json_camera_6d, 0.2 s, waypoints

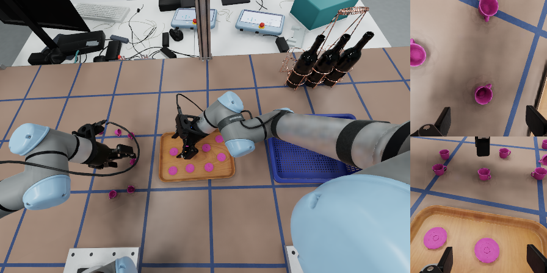R -122 46 702, -67 49 56, -28 -86 41, 87. L -310 95 670, 32 30 90, 89 -41 -18, 88. Camera 697, -5 -41 -91
{"right": {"position": [-0.122, 0.046, 0.702], "rotation": [-0.690, -0.115, -0.715, -0.284, -0.865, 0.414], "gripper": 0.087}, "left": {"position": [-0.310, 0.095, 0.670], "rotation": [-0.315, -0.861, 0.400, 0.894, -0.411, -0.181], "gripper": 0.088}}

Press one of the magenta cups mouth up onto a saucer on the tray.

{"right": {"position": [-0.125, 0.050, 0.703], "rotation": [-0.678, -0.106, -0.727, -0.298, -0.865, 0.404], "gripper": 0.087}, "left": {"position": [-0.310, 0.096, 0.671], "rotation": [-0.317, -0.861, 0.398, 0.892, -0.413, -0.182], "gripper": 0.088}}
